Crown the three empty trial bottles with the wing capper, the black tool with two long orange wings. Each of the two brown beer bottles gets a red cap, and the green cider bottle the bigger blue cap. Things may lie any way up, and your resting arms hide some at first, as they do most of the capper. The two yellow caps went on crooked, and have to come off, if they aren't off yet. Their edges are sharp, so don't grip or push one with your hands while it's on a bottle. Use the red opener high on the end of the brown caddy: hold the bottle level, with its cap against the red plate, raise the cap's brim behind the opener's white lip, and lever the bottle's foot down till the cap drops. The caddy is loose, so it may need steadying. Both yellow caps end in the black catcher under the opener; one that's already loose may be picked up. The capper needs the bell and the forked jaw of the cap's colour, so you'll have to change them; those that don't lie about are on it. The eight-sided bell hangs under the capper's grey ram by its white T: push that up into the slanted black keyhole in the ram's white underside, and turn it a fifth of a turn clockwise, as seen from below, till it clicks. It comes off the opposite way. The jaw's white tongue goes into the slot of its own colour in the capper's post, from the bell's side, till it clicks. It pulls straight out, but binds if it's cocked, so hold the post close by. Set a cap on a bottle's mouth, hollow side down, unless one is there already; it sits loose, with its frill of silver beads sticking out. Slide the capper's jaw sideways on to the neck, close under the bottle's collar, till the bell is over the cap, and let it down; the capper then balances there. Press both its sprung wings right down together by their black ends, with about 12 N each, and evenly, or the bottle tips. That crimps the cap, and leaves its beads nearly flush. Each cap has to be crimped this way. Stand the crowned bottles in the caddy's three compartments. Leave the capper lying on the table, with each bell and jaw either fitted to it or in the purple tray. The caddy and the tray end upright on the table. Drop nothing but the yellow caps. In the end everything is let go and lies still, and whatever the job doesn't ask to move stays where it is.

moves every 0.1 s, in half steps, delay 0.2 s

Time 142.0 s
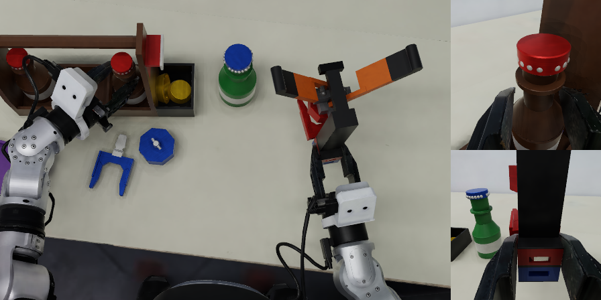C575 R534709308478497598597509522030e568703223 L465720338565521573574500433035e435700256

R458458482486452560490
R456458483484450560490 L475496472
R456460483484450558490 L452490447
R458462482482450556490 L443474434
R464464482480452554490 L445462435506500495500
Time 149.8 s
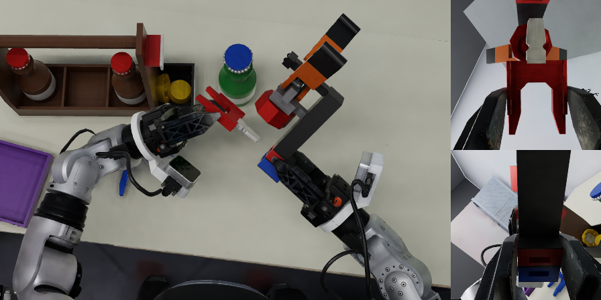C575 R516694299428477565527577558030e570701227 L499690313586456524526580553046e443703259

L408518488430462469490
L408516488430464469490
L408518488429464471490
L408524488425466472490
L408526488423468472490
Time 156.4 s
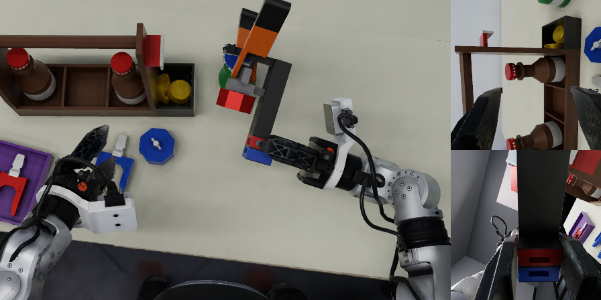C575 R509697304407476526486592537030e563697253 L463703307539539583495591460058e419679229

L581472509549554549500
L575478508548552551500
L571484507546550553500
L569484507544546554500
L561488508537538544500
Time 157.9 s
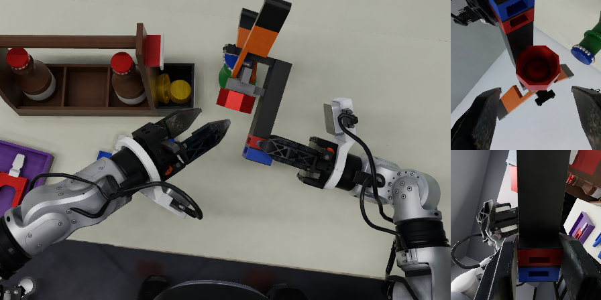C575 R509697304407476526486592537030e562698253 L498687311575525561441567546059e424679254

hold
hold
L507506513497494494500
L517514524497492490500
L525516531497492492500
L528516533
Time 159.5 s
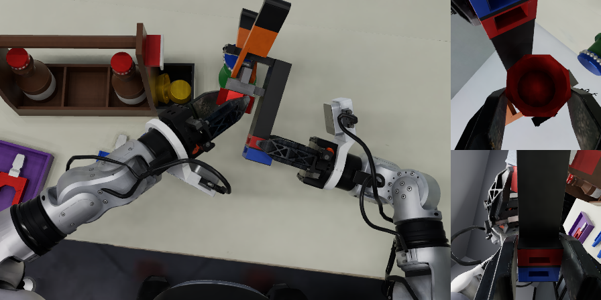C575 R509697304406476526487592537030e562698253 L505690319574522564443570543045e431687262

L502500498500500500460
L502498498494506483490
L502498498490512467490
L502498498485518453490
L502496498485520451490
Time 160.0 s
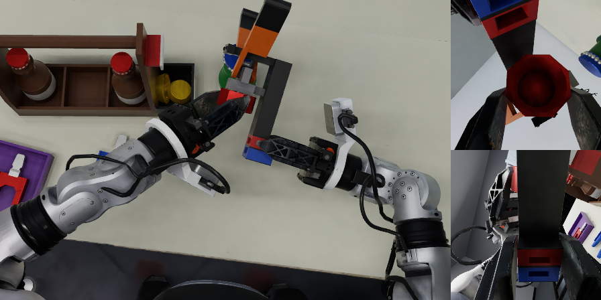C575 R509697304406476526487592537030e562698253 L505690319576519562447573543045e431687262

L502496498485520451490
L502496496485520451490
L502496496485520449490
L502496496485520449490
L502496496483520450490
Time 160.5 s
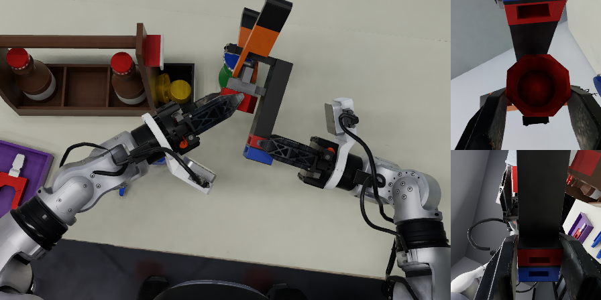C575 R509697304407476526487592537030e562698253 L505690319586496550482590538045e432692260

L499496494483520450490
L499494494483520450490
L502494496485520449490
L502494496485520449490
L500494496485520449490
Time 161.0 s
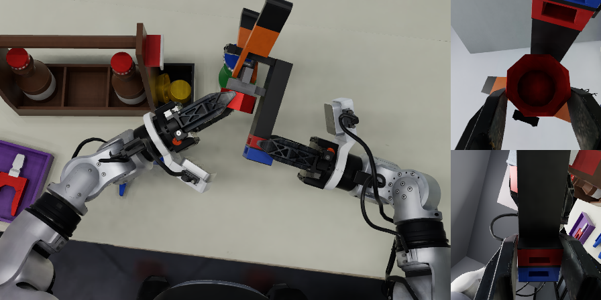C575 R509697304407475526486592537030e562698253 L504690319586469541521594527045e437697262

L500494496490514467490
L500496496494508485490
L502496498497504494490
L502494498
L504494498
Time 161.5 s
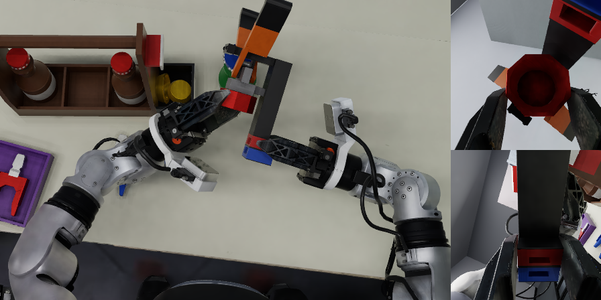C575 R509697304407475526486592537030e562698253 L504690319579452537545587517045e443699264

L504492498
L504492498
L502494498
L502494498
L502496498
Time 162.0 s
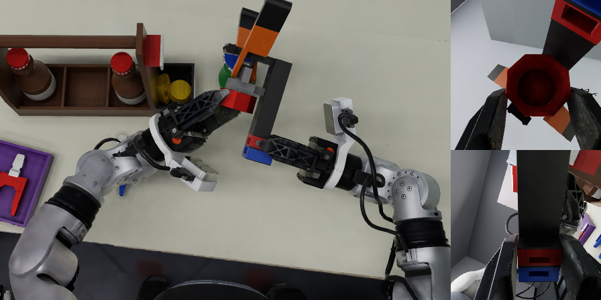C575 R509697304407475526486592537030e562698253 L504690319579451537546587516045e443699264

L502496498
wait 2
L502498498502498504490
L502498498505498510490
L500500498503498508490
R498504500
L499502494
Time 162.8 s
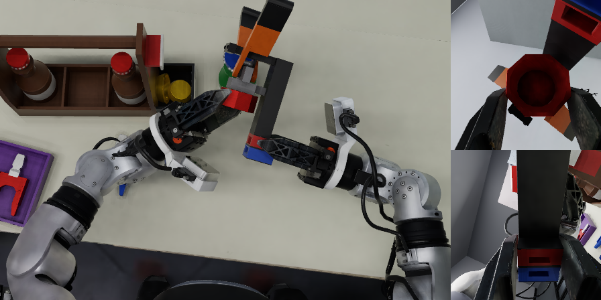C575 R509697304407475526485592538030e562698253 L504689319580453537544588518045e443699264

L497506488
L496506484
L496506480
L498506478
L498506478
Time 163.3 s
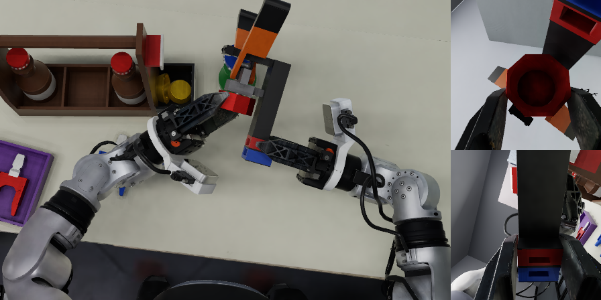C575 R509697303406475525485592537030e562698253 L504690318580453538543588519045e441699263

L498504484
R504492500 L494506499
R504490500 L490510505
R504492502 L491510507
R504494502 L491510507
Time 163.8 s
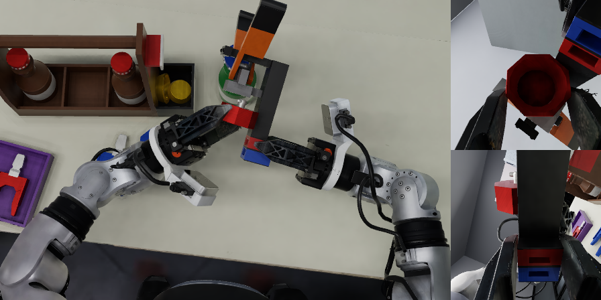C575 R508698303406477525487592536030e562698253 L505689314581452535545588517045e440700261

R502496500 L491512507
L492510505
L494506505
L496502502
hold
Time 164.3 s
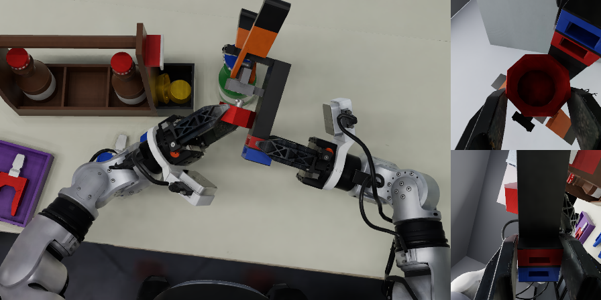C575 R509697304407475526486592537030e562698253 L504690314581453536544588518045e440700261

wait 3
L477502492
L454502483
L425510478499496514490
L413518479499492530490
L394530483493484549490
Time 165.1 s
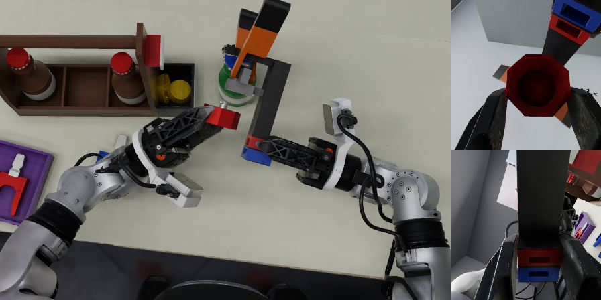C575 R509697303407475526486592537030e562698253 L497693314581456539540590518045e436698258

L385536482488480558490
L383536482485478566490
L386534486485476570490
L390532488484474574490
L392530491484472576490
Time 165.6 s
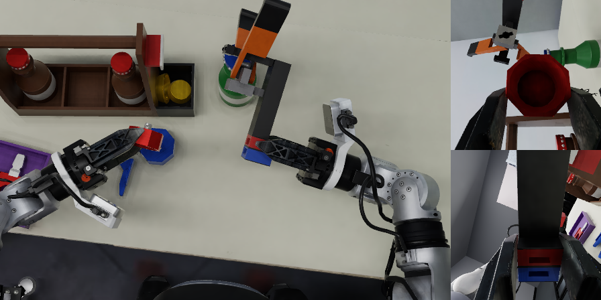C575 R509697303407475526486592537030e562698253 L471703309585500552493599512045e422681246

L394528491484470576490
L393530493486466574490
L387532494488464576490
L381538493488460576490
L370544486486458578490
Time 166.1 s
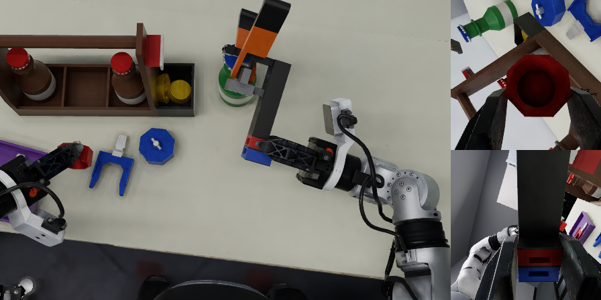C575 R509697303407475526486592537030e562698253 L447711305556554563436576492045e422654241

L363546480486458580490
L357542477489458582490e493508495
L357536477491458581490e479528490
L373530477493464569490
L385526478494470559490
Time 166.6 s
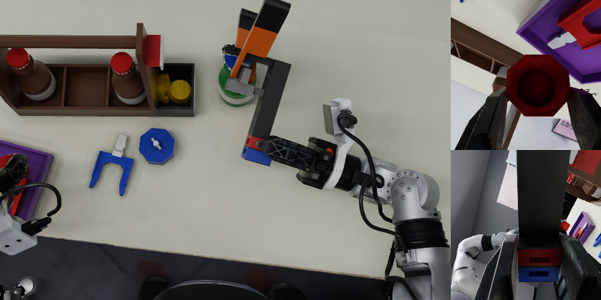C575 R509697303407475526486592537030e562698253 L421720303498576565411529464045e427647243

L427508492500484538490
L456494501502494522490
L476490503501500512490
L480496498499498508490
L482496498499498508490
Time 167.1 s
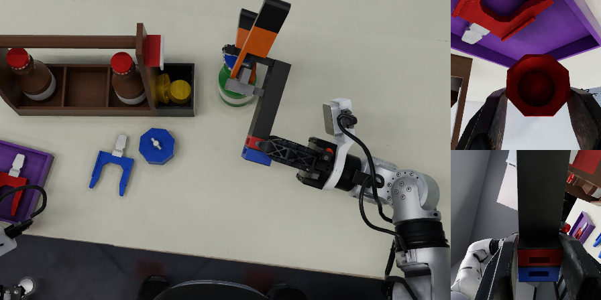C575 R509697303407475526486592537030e562698253 L406725300467573560413503450045e423654242

L483498496499500506490
L488498497
L492500497
L494500497
L496500496
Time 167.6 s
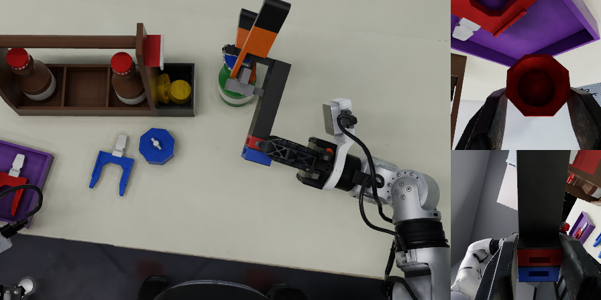C575 R509697303407475526486592537030e562698253 L404724300465572560413500450045e423653242

hold
hold
hold
hold
L498506504500494500490
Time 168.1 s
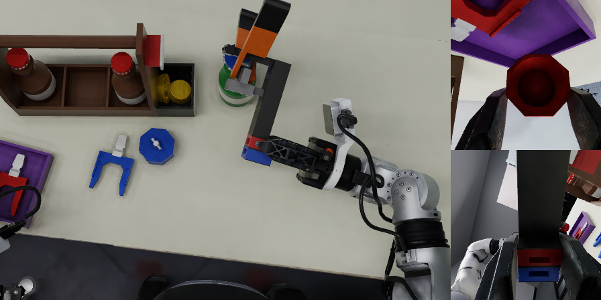C575 R509697303407475526486592537030e562698253 L404724299465572560413499450045e423654242

L495512509500490500490
L499530512502494500490
L501542512
L501538510
L499524510
L501510508
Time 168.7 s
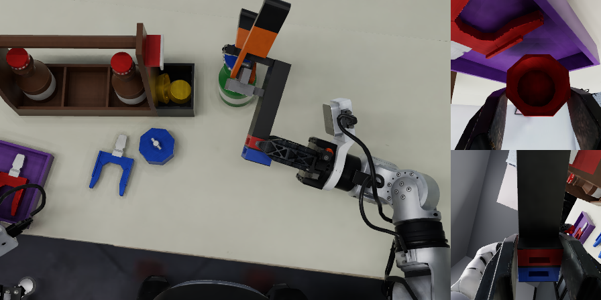C575 R509697303407475526486592537030e562698253 L403731300463572558416501446045e420663239

L502506504
L504500502500502500514
L506498503500502500509
L506498503500502500507
L506498503
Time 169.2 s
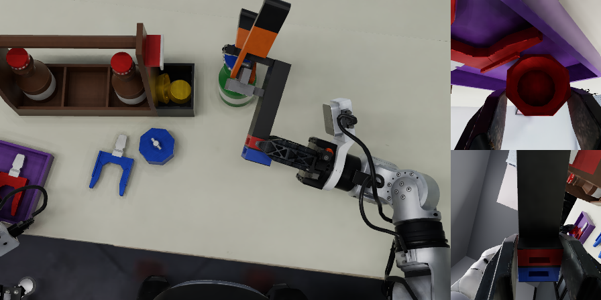C575 R509697303407475526486592537030e562698253 L402734300462571559416499446050e419667238

L506498503
L504498504
L510478495
L512458485
L520446478
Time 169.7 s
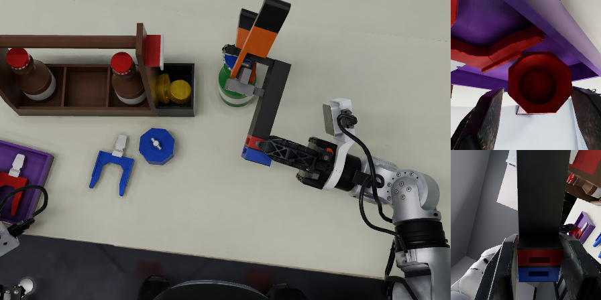C575 R509697303407475526486592537030e562698253 L403733300462571559415498447054e419665239

L524446479503496494500
L528474483505480475500
L530506481506464457500
L539522484506450439505
L546524483505444433505
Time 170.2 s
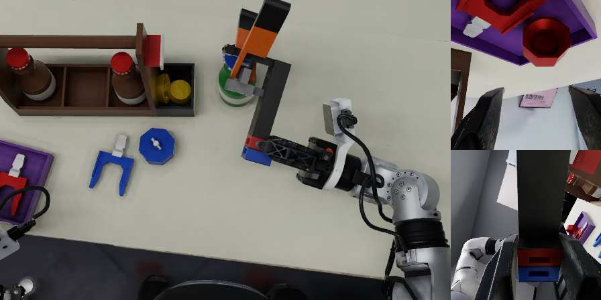C575 R509697303407475526486592537030e562698253 L408722298464572560417504445054e425650244

L552524482504440427505
L554524482504438425500
L557520486504438425505
L561516489506440423500
L561520489506440423505
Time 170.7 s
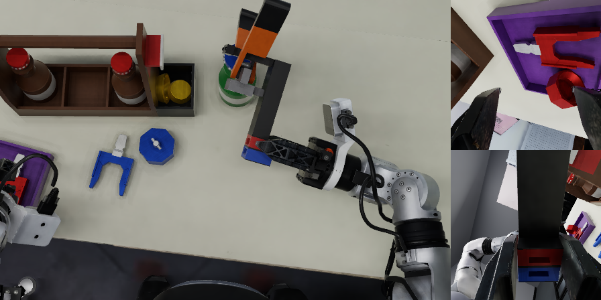C575 R509697303407475526486592537030e562698253 L419725297481582554457543420061e424650242

L557524486506440423500
L555528488508440425505
L553526490510440426500
L554522494512438426500
L552516494514438426500
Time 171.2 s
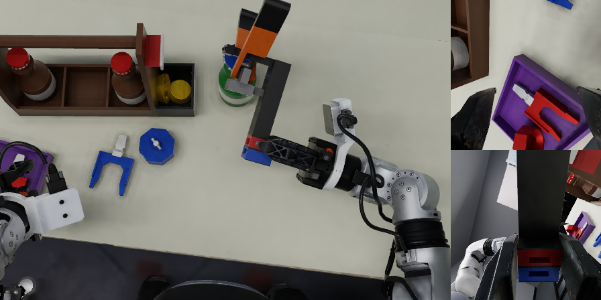C575 R509697303407475526486592537030e562698253 L431729296504582557522555419068e423653241

L552512494512438426500
L550510493508438427500
L550508493504438427500
L549508491503440429500
L548512495500450440500
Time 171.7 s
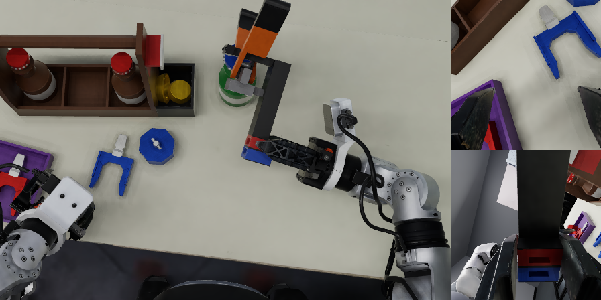C575 R509697303407475526486592537030e562698253 L443732295517569570578534448069e420660240

L544516501497462450500
L528514499495478470500
L512508497497490486500
L502504496
L504504496
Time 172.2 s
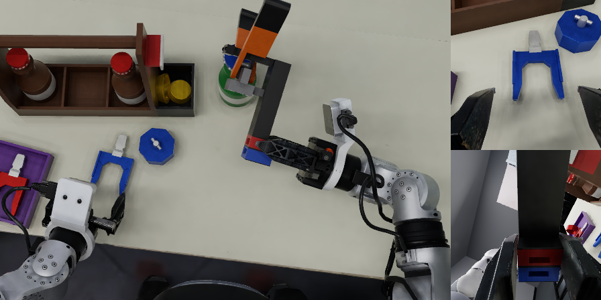C575 R509697303407475526486592537030e562698253 L453734296520562576597501474069e419670239

L501506494
L503506494
L502506496
L502504496
hold
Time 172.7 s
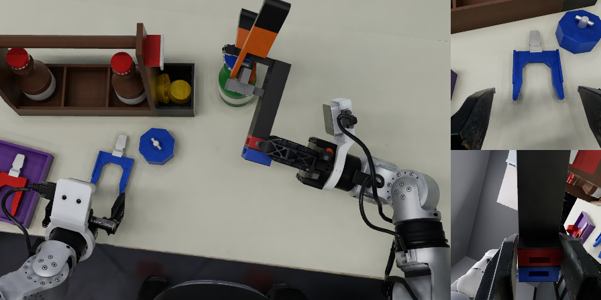C575 R509697303407475526486592537030e562698253 L453734295520562576597500475069e419671239

hold
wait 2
L509522527
L516544555
L512546553
L498536534497500508500
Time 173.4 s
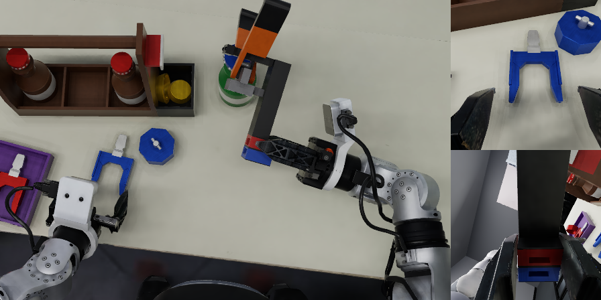C575 R509697303407475526486592537030e562698253 L455736298521561576597498476069e419674239

L494520517499500506500
L497510512
L499502508500502502460
L501500506500502502460
L500500502500502502460
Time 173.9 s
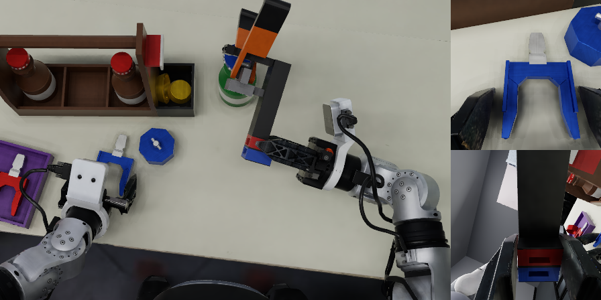C575 R509697303407475526486592537030e562698253 L456742304519562576597499477062e421683242

L500500502500500502460
L500500502500500502460
L500500502500502502460
L500468504504502504490
L498436504511500507490
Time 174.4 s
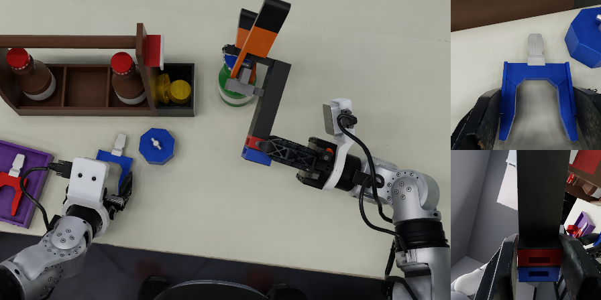C575 R509697303407475526486592537030e562698253 L456742304519562576597499476055e421683242

L521416508534508515490
L543418511552518521490
L556428512568532531490
L555436508573538541490
L553440504573542547490
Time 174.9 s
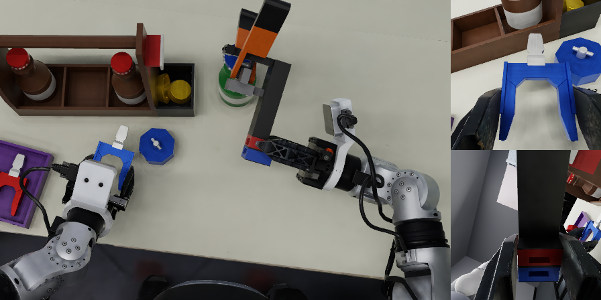C575 R509697303407475526486592537030e562698253 L458731306518549585594516471055e420680242

L547438503576544550490
L544438501574544552490
L546440499574546552490
L548440497572548551490
L548442495572550549490
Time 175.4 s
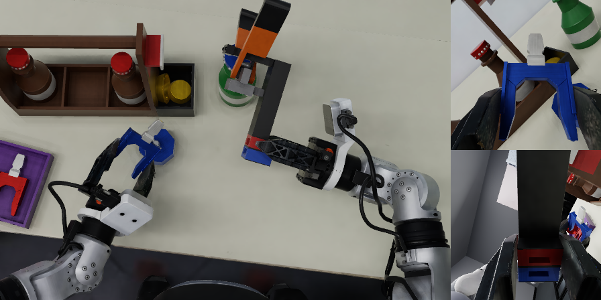C575 R509697303407475526486592537030e562698253 L468718308536510593568565466055e421684242

L552442494570552549490
L550446495568552549490
L548448493564552554490
L546452493562550556490
L541450492559546560490
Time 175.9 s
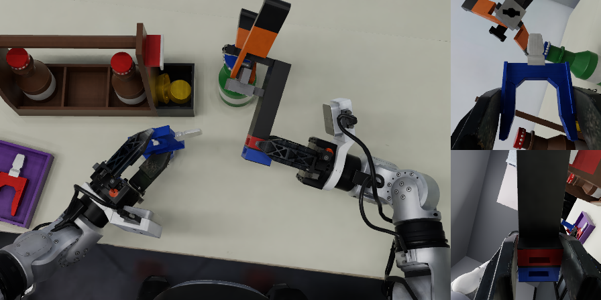C575 R509697303407475526486592537030e562698253 L480704308570485570528596492055e422682247

L538450494557542560490
L532454495550530551490
L530462497543520542490
L518474500527510523490
L510480499513504509490
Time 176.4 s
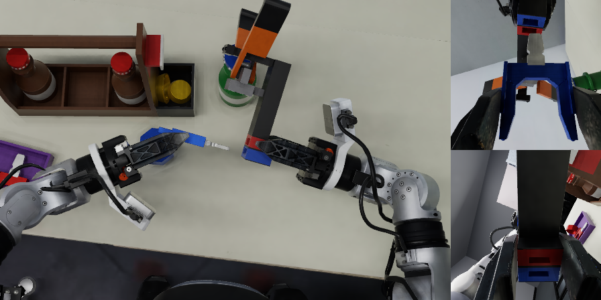C575 R509697303407475526486592537030e562698253 L489695307592497540491596528055e422676252

L502486502
L502484502
L500486504
L500486504
L500488502
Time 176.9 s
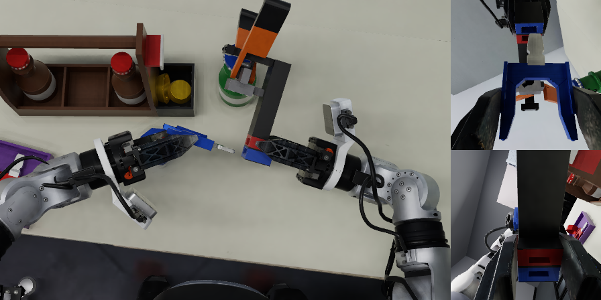C575 R509697303407475526486592537030e562698253 L491693306593504536482591538055e422674253

L500490502
L500492502
L502496500
hold
hold
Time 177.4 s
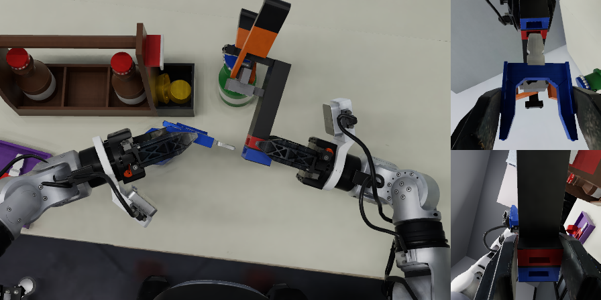C575 R509697303407475526486592537030e562698253 L491692307593502536482591539055e422674253

hold
hold
L504508498497498494490
L510514495495496490490
L510510495495496492490
L506506497
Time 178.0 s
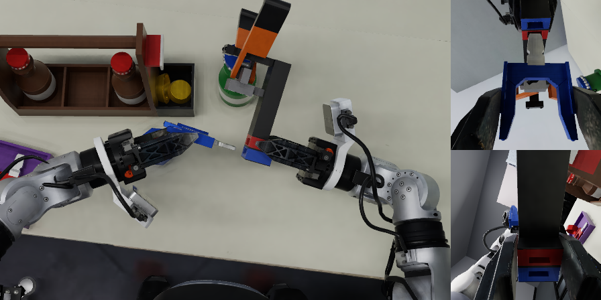C575 R509697303407475526486592537030e562698253 L491692306593501537484591538055e422674253

L502506498
L500508498
L502508498
L502508498
L502506498
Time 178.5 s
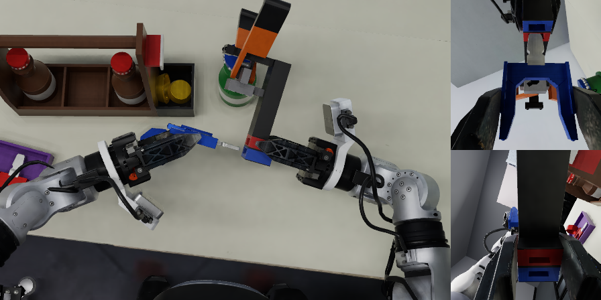C575 R509697303407475526486592537030e562698253 L492692306592499538486592537055e422675253

hold
hold
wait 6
L504500498
L508502497
L510502497
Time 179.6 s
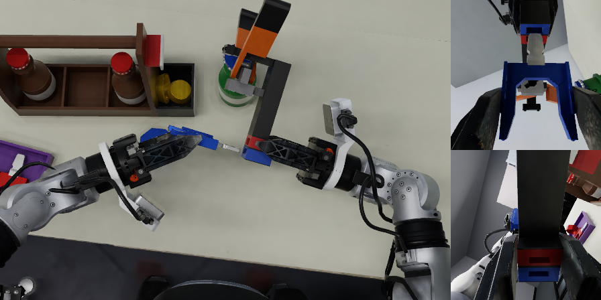C575 R509697303407475526486592537030e562698253 L492693306592499538486592536055e422676253

L510502499
L512504497
L514504497
L514504497
L514504497
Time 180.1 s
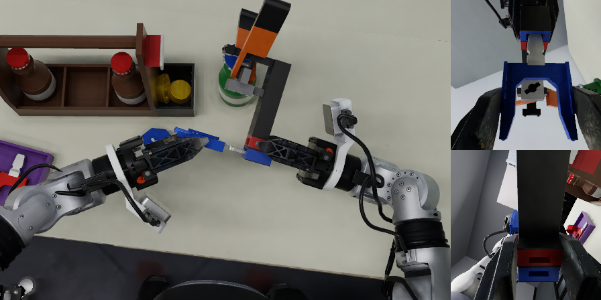C575 R509697303407475526486592537030e562698253 L495694305592499538486592536055e423677253

L514504497
L514504497
L514504497
L516504496
L514502497
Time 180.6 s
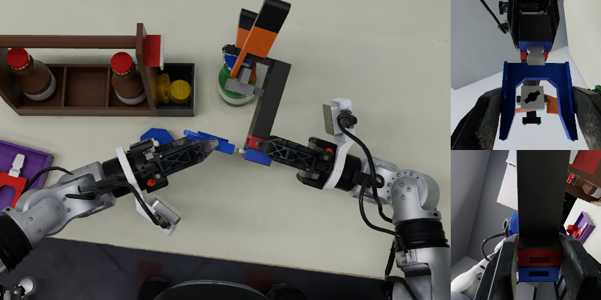C575 R509697303407475526486592537030e562698253 L498694305592499539486592536055e423679254

L513504495500504500490
L515504492498506500490
L517506490498508498490
L515506490498508498490
L517508488498508498490
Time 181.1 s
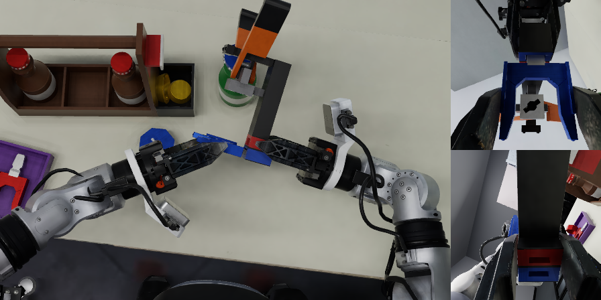C575 R509697303407476526486592537030e562698253 L501695304593499538486592536055e424681255

L517506488498508498490
L517508488498508498490
L519508488498508498490
L520508484498510498490
R496494498 L518506482498510500490
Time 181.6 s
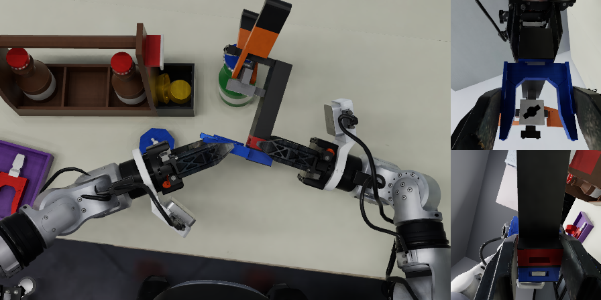C575 R509698304407476526487592537030e562698252 L503696304593497537489593535055e425683256

R494494499 L516504482498510500490
R494492497 L516504480498510500490
R494492497 L516504480496510500490
R492492497 L514502480496510498490
R492492497 L514502480496510498490
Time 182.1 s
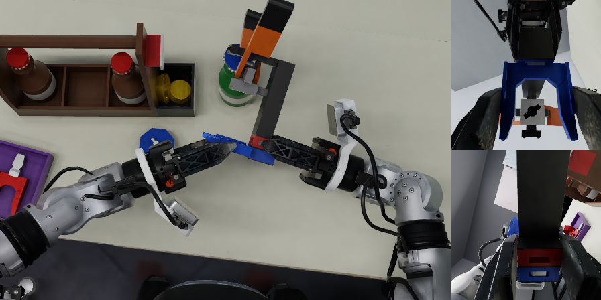C575 R510698304407477528488592536030e562698252 L503697305593497537489593535055e426683257

R492492497 L514502480498510498490
R492492497 L514502480498510498490
R492492497 L505502491500506500490
R492492497 L496500500500500500490
R492492497 L498500500500500500514
R494492497 L500500500500500500514
R496492496 L502502498500502500512
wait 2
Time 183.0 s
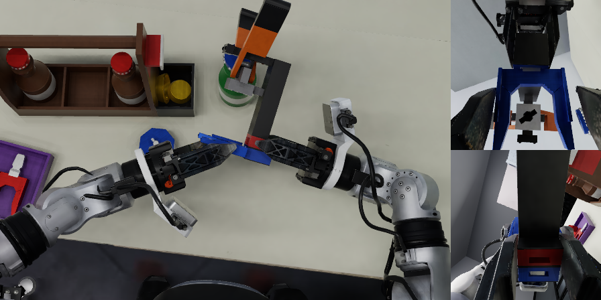C575 R509697304407475526486592537030e562698253 L503697304593497536489593535067e426683257

hold
hold
L479500492
L458500484
L445500478
